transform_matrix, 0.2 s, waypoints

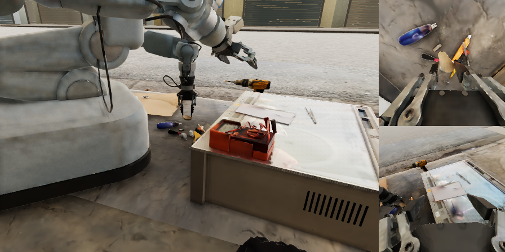R 298 -323 372, 78 24 -59, 28 -96 -2, 101. L 278 30 88, -1 0 -100, 90 -43 -1, 34. Camera -196 -961 512, 40 82 -40, 90 -44 0
right matrix: 0.565 0.281 0.775 0.298 0.153 -0.959 0.237 -0.323 0.811 -0.016 -0.585 0.372; gripper: 0.101
left matrix: 0.425 0.905 -0.008 0.278 0.905 -0.425 0.003 0.030 -0.001 -0.008 -1.000 0.088; gripper: 0.034

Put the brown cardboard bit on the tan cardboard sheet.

left matrix: 0.425 0.905 0.001 0.281 0.905 -0.425 0.001 0.029 0.001 0.001 -1.000 0.106; gripper: 0.028
